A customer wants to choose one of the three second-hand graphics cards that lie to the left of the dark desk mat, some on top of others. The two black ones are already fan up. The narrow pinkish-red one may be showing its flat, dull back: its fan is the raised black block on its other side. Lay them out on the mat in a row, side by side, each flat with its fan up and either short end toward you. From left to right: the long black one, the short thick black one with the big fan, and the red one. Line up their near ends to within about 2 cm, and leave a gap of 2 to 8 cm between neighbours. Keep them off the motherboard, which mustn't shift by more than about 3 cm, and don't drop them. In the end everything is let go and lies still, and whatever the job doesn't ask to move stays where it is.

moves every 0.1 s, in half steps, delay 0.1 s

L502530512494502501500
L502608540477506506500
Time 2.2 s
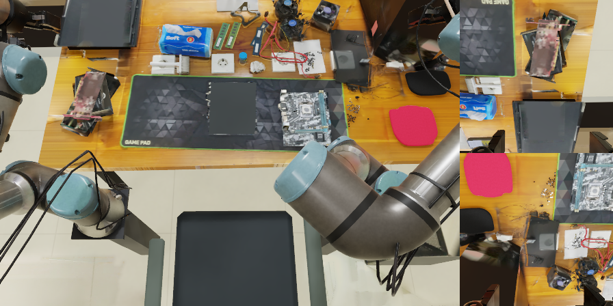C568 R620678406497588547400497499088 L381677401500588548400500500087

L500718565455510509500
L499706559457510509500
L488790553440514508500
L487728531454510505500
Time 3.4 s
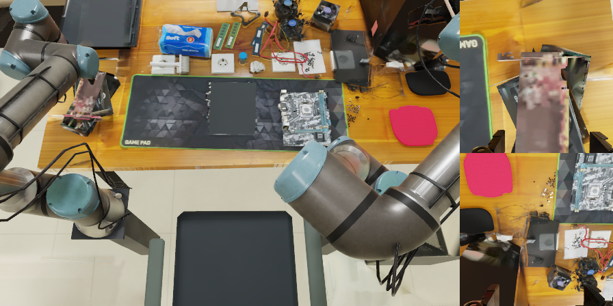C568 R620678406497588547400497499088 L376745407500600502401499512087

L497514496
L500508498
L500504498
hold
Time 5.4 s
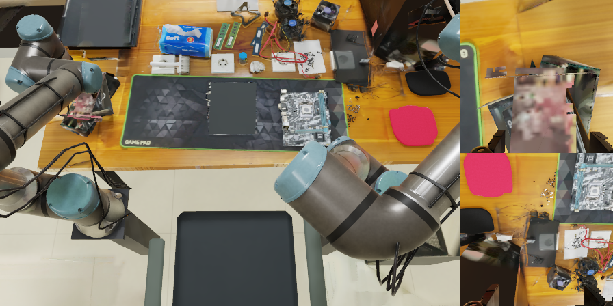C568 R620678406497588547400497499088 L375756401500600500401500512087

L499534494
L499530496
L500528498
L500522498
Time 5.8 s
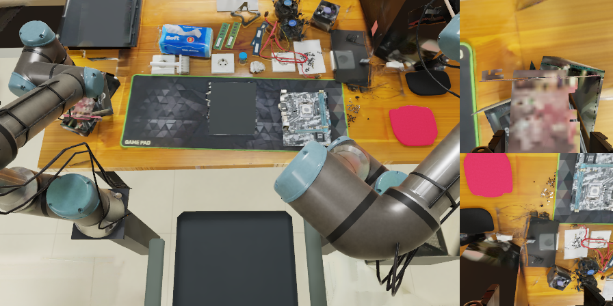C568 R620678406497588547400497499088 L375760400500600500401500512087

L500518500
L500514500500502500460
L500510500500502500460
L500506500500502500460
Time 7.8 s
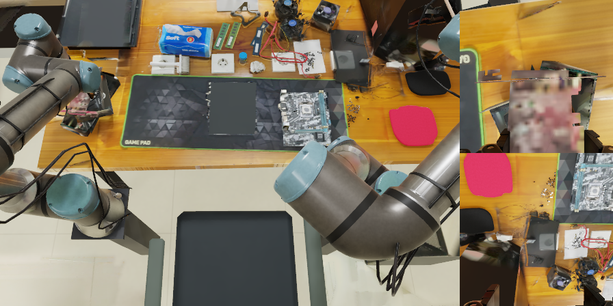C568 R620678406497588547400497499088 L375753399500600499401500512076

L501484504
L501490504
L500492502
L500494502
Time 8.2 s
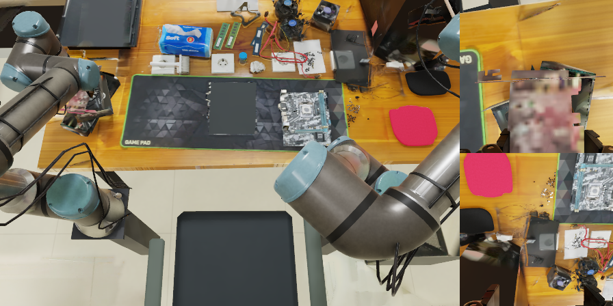C568 R620678406497588547400497499088 L375752399500600499401500512076

L500494502
L500496502
hold
hold
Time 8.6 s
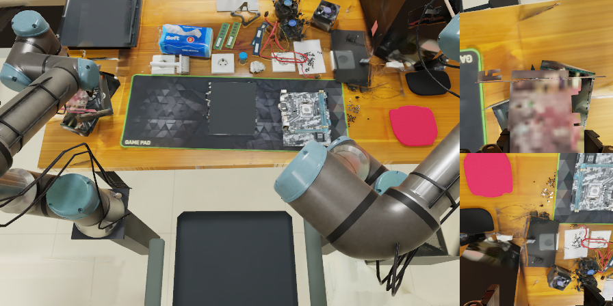C568 R620678406497588547400497499088 L375751400500600499401500512076

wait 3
R500500502
R502500510
R501502520502502500500
R504502536504504499500
R502502550506506499500
R501506567506506499500
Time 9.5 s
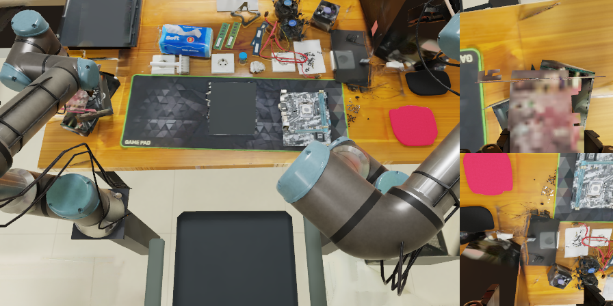C568 R620678408497588548400497500088 L375751400500600500401500512076

R495508584508508501500
R490510601510508500500
R481514617514510502500
R467516631517512503500
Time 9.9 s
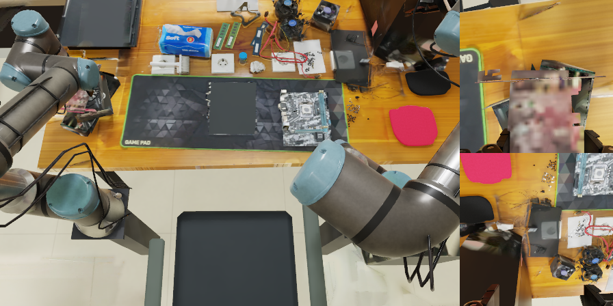C568 R620678417499586551400497503088 L375751400500600500401500512076

R450520642519512507500
R431522651522514509500
R410526658524514512500
R387530662527514516500
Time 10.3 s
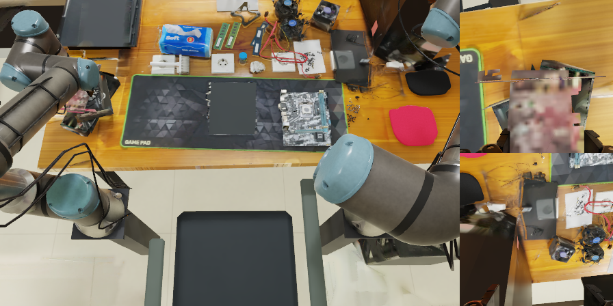C568 R615680434500582557400494508088 L375751400500600500401500512076

R362534662530514520500
R335540657532512525500
R309544649533512529500
R285548634534510535500
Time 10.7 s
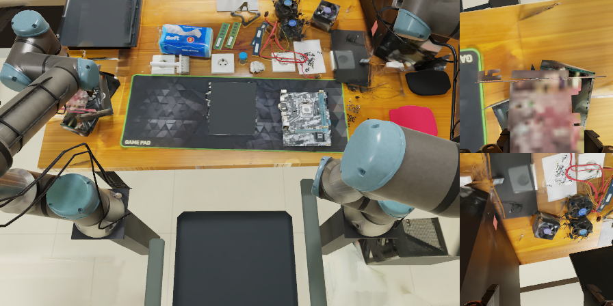C568 R600684453498575567402486512088 L375751400500600500401500512076

R325538597527508528500
R308540580526506532500
R292544564526504538500
R259550551528504546500
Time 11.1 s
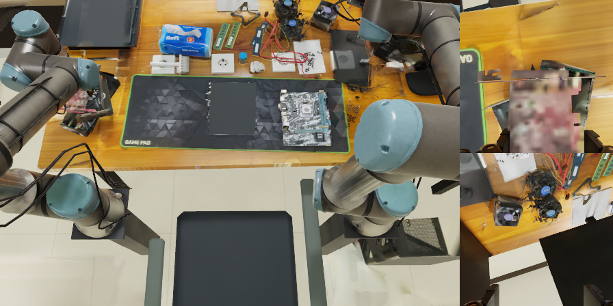C568 R577689467491565576405472513088 L375751400500600499401500512076

R303542534523502539500
R286544517521502543500
R271548497520500549500
R245554475521498555500
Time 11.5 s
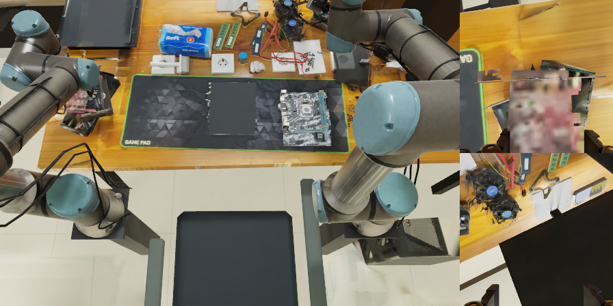C568 R552694473482554582411455511088 L375751400500600499401500512076

R295546473516496546500
R285548452514494550500
R280552429513492555500
R266556404512490563500
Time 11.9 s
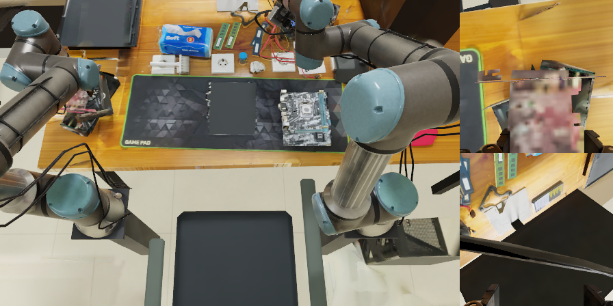C568 R525700470471543586423437505088 L375751400500600499401500512076

R314546417508492551500
R313548397507490554500
R318550380503488556500
R315552358502486561500
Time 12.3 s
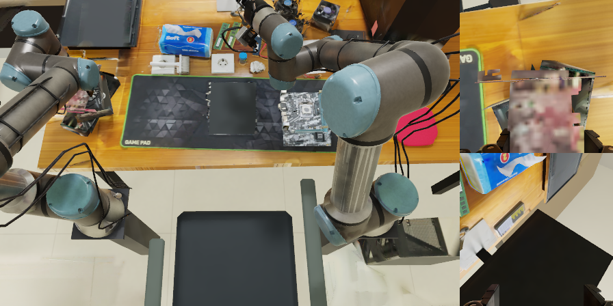C568 R500706459459531586439421500088 L375751400500600499401500512076

R316556340500484565500
R328556327496482565500
R346554325494482564500
R366550325494480560500
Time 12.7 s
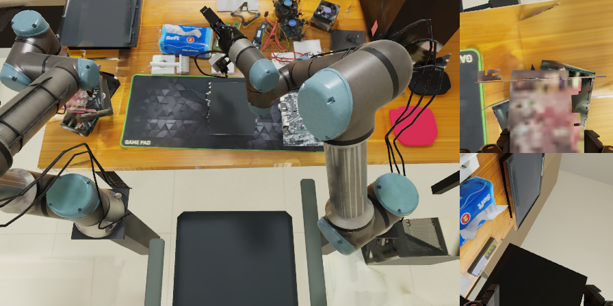C568 R478712442447518583462408496088 L375751400500600499401500512076

R388546334493482554500
R408542347492482550500
R427536362491484542500
R442530382492486536500
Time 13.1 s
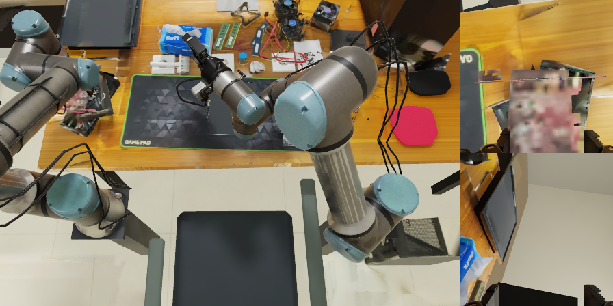C568 R463717422438507578485401497088 L375751400500600499401500512076

R458524405492488528500
R471518432495492519500
R483512456496494513500
R490508475497496507500
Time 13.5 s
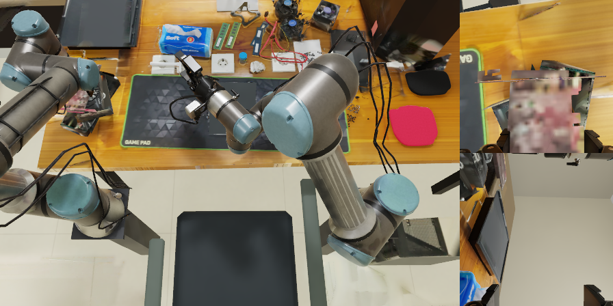C568 R457720410434501575497400499088 L375751400500600499401500512076

R496506487
R497504494
R499504496
hold
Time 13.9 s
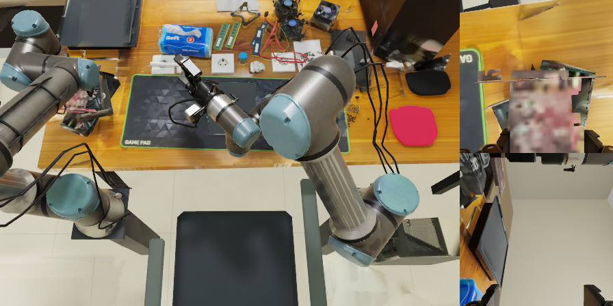C568 R457721408433500574500400500088 L375751400500600499401500512076

L502500500500502500490
L510502496493508497490
L521504493487516492490
L536506486476524488490
L551506479465534481490
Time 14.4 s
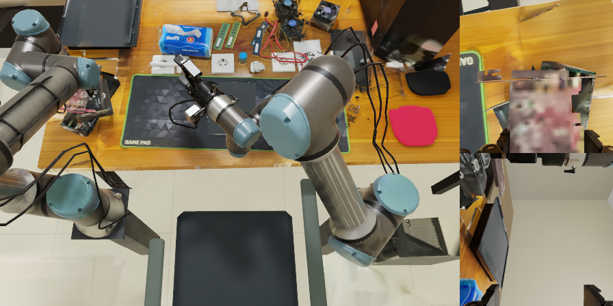C568 R457721407433501574500400500088 L376751399501600497401501515076

L567504473455542475490
L580498467448548466490
L591490463440554457490
L601478461435556448490
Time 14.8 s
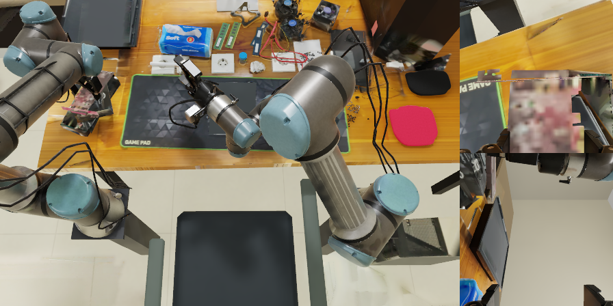C568 R457721407433501574500400500088 L383751396508598480406514529076

L609466462433554440490
L616452467432552432490
L621438474431546426490
L625426486432538420490
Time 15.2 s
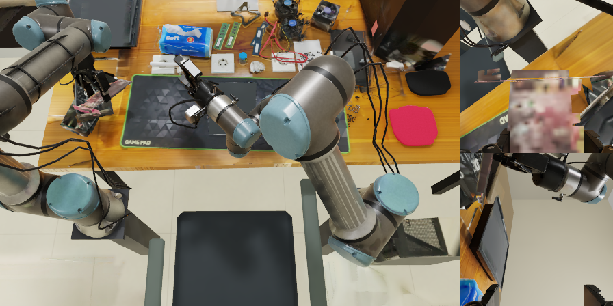C568 R457721407433501574500400500088 L396748392522584451421545542076

L628416499436528417490
L628410516439518415490
L627406532444508416490
L623408549448500419490
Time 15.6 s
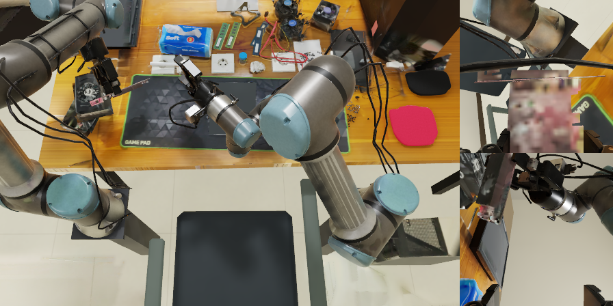C568 R457721407433501574500400500088 L411739390537557427448578534076

L620414564453492425490
L614424575458484432490
L605436582464480441490
L595448584469476448490
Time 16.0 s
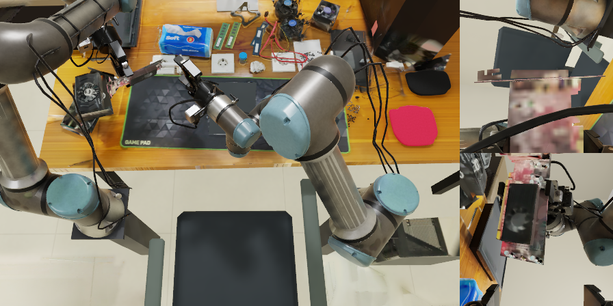C568 R457721407433501574500400500088 L425728397552527419476596516076

L584460582475476457490
L571470574480476467490
L557480562486480474490
L540488546489484484490
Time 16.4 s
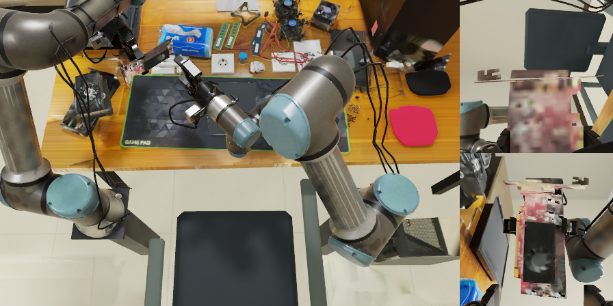C568 R457721407433501574500400500088 L435722406563507422494600504076

L527494530494490489490
L515498518495494495490
L508500509
L505502505
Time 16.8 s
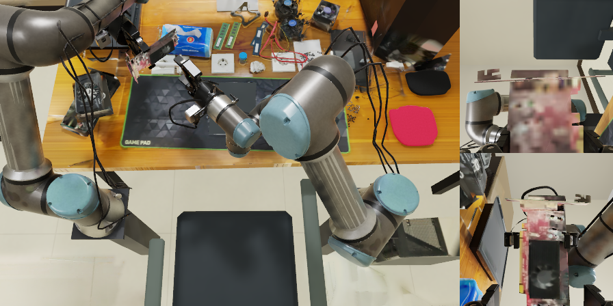C568 R457721407433501574500400500088 L439721411567501425500600500076

L503502504
hold
hold
hold
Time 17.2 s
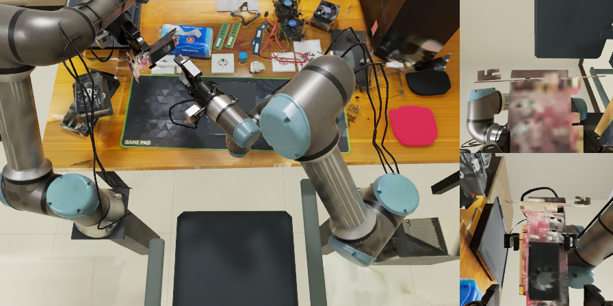C568 R457721407433501574500400500088 L440721411567500426500600500076

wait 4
R496498503
R495498505
R489498510500500500479
R484498515500500500479
R479498520500500500479
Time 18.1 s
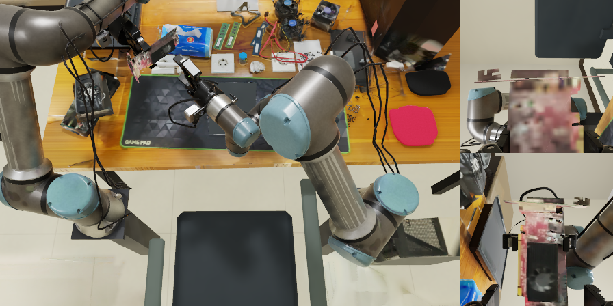C568 R456721408433500574500400500088 L440721411567500426500600499076

R474500525
R470500527500500500492
R468500529
R468498529
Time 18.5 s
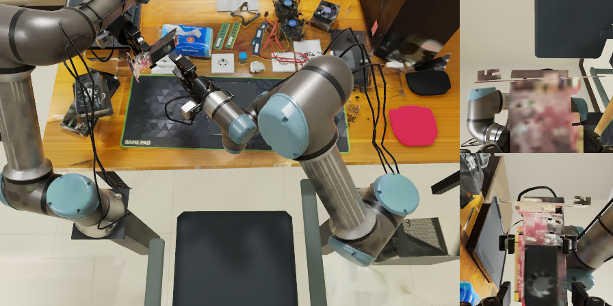C568 R453720411433500574500400500067 L440721411567500426500600500076

R467498532
R469498531
R469500531
R470500529
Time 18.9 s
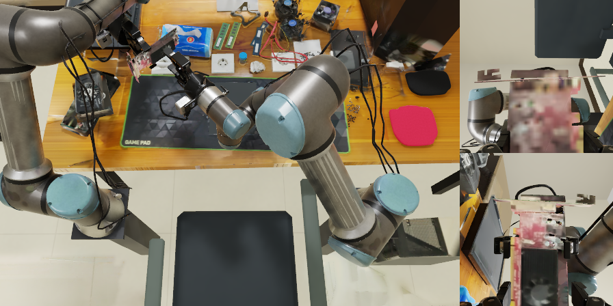C568 R449719414433500574500400500067 L440721411567500426500600499076

R472500527
R476502524
R479502522
R485504519
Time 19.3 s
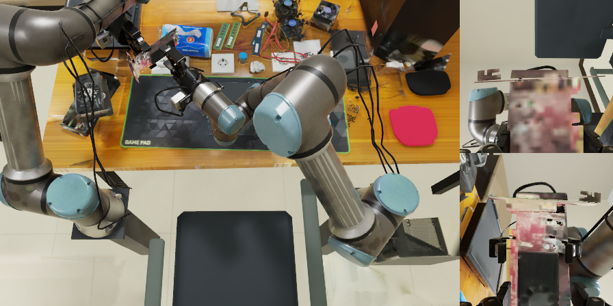C568 R446719417433500574500400500067 L440721411567500426500600499076

R486504516
R490504514
R493504509
R495504507500500500460
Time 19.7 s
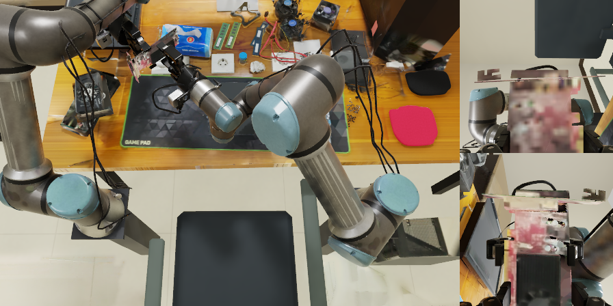C568 R444719419433500574500400500067 L440721411567500426500600499076

R499504504500500500460
R499504504500500500460
R500504502
R500500502500500500460
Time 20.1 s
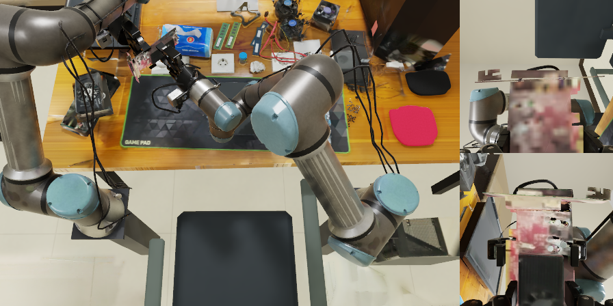C568 R444720420433501574500400500050 L440721411567500426500600499076

R500494500500500500460
R500496500500500500460
R500496500500500500460
R500496500 L500502500500500500514
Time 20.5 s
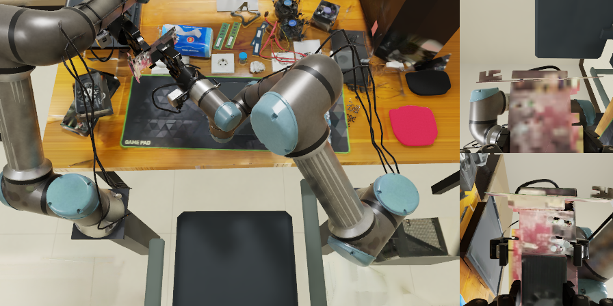C568 R444720420433501574500400500047 L440721411567500426500600499076

R500496500 L500502500500500500511
R500496500 L500502500500500500511
R502494500 L500500500500500500511
R504492497 L498496502500500500508
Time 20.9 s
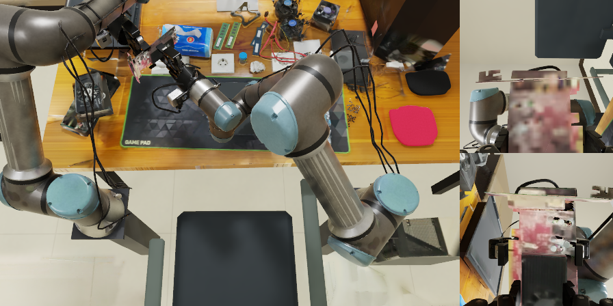C568 R444720420433501574500400500047 L440721411567500426500600499083

R505488493 L497494505
R509484490 L493486509
R512480486 L490480512
R514474484 L484474517
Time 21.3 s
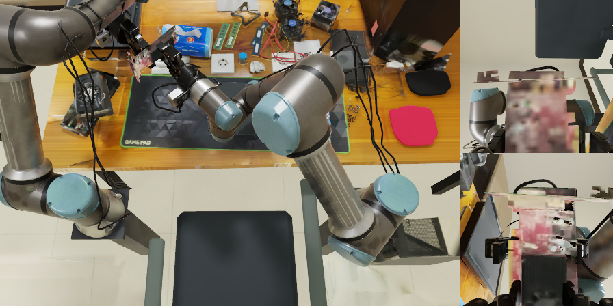C568 R444719419433500574500400500047 L439720411567500426500600499087

R515470481 L483470519
R515470479 L483470519
R515472479 L483472519
R513478482 L486478516
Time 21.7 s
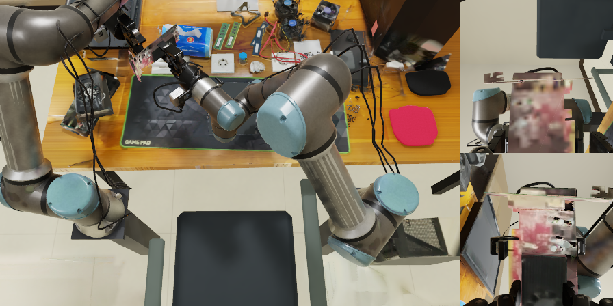C568 R446715418433500574500400500047 L438716413567500426500600500087

R510482486 L490484514
R506488489 L493492509
R503494493 L495498507
R501498496 L497502505
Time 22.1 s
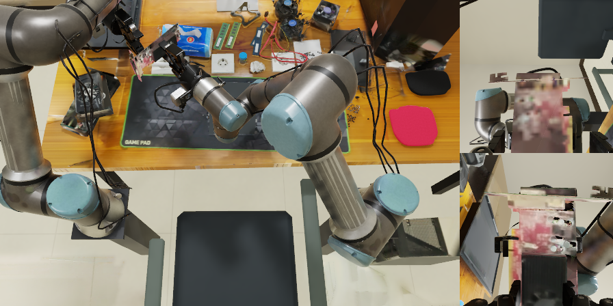C568 R447713416433500574500400500047 L436714415567500426500600500087

R501500496 L498504502
L498504502
L498504502
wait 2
R500502502
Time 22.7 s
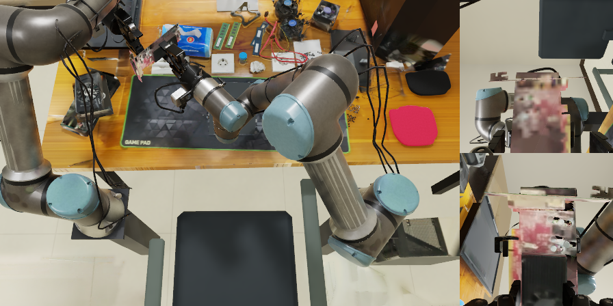C568 R448712416433501574500400500047 L436714415567500426500600500087

R499506506499502496490
R500512514498502488490
R502524522497502480490
R505532532495502470490
R511542541492502461490
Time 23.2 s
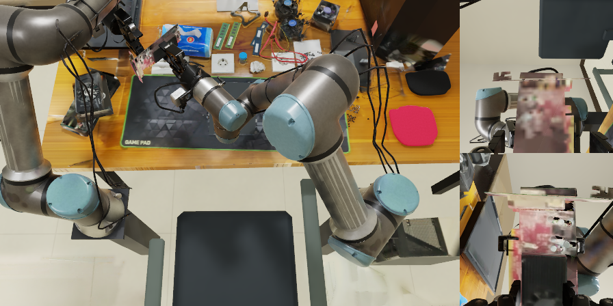C568 R447714417433504574495400501047 L436714415567500426500600499087

R518554546490502453490
R524566547487500445490
R532576547484498440490
R544584546483496434490
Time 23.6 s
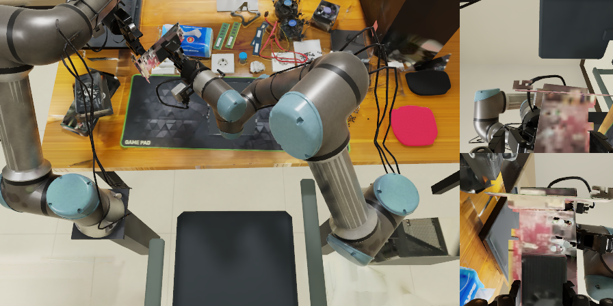C568 R449720421436519574477403505047 L436714415567500426500600499087

R555592542481494430490
R566598534476492427490
R579604526474488425490
R591606513469486424490
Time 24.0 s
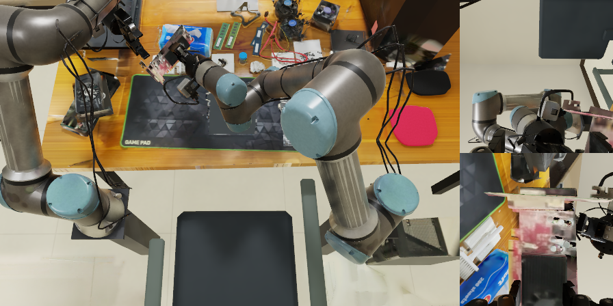C568 R455731426443542571451414512047 L436714415567500426500600499087

R602606502467482424490
R613604488463480425490
R621600472462476427490
R629594459458474432490
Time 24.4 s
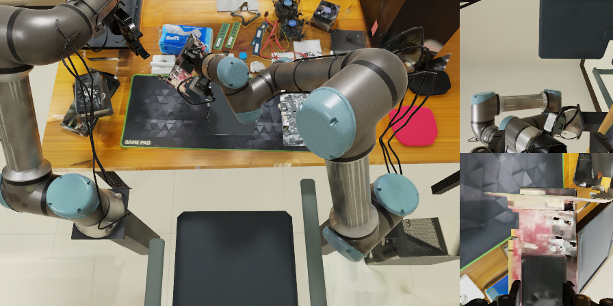C568 R466743427456567560425436517047 L436714415567500426500600499087

R635588446455474434490
R637578433454472439490
R638570425453472445490
R634558417453472449490
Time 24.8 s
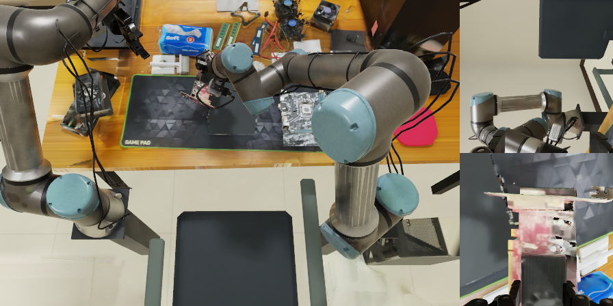C568 R482754421472586542409462517047 L436714415567500426500600499087

R630548412454472455490
R623538409455474461490
R615530410456476467490
R604522414459478470490
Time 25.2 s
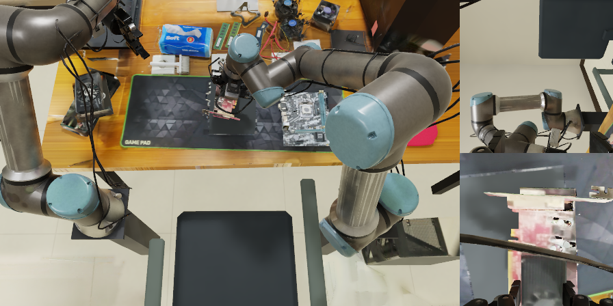C568 R497761411487597522402484511047 L436714415567500426500600499087

R590516420464480476490
R576510431469484481490
R560506444475488486490
R544504458482492491490
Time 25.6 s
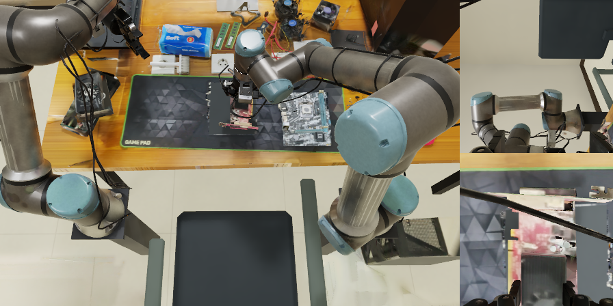C568 R508763402497600506400496504047 L436714415567500426500600499087

R528502475489494494490
R516502485493496497490
R509502492
R506500497
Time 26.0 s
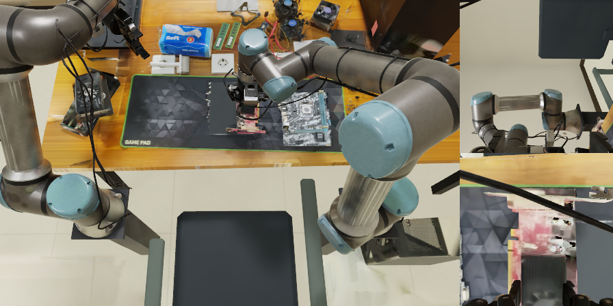C568 R512763398500600501400500502047 L436714415567500426500600499087

hold
hold
hold
hold
